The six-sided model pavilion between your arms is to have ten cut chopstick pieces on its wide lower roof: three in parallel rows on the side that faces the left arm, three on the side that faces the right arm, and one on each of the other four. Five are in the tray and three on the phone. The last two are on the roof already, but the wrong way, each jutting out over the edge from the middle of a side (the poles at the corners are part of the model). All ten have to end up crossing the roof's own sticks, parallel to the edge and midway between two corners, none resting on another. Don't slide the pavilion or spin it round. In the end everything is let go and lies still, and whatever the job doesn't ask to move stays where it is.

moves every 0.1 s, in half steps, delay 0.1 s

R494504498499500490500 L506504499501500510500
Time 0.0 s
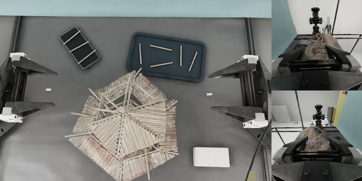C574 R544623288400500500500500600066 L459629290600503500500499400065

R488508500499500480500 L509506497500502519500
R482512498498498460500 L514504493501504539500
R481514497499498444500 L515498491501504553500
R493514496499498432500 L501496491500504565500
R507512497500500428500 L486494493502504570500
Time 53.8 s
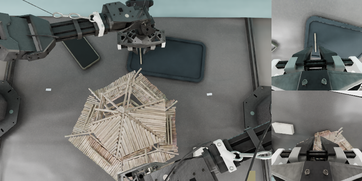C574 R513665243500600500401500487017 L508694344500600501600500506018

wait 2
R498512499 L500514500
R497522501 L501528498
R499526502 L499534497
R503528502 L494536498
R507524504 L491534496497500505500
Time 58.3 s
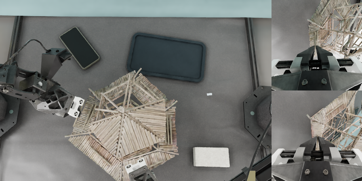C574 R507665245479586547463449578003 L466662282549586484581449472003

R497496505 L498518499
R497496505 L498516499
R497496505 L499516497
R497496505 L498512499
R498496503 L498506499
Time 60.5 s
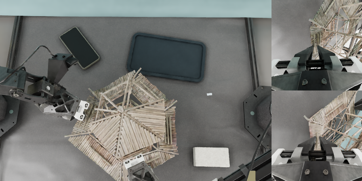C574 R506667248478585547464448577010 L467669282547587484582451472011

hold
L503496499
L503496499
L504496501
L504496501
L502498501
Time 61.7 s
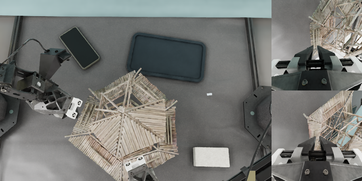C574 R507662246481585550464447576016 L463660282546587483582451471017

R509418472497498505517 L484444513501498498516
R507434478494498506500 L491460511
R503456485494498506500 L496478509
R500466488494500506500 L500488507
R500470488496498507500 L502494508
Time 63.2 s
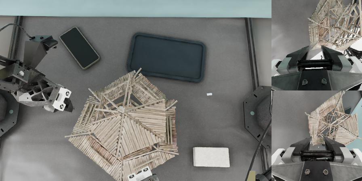C574 R508649242478585548464447577038 L461649284547587484582451472039

hold
hold
hold
hold
hold
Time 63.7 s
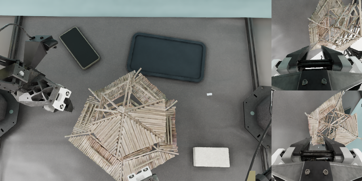C574 R508649242478585548464447577038 L461649284547587484582451472039

hold
hold
hold
hold
hold
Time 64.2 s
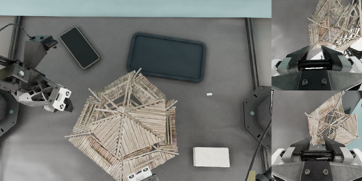C574 R508649242478585548464447577038 L461649284547587484582451472039

done
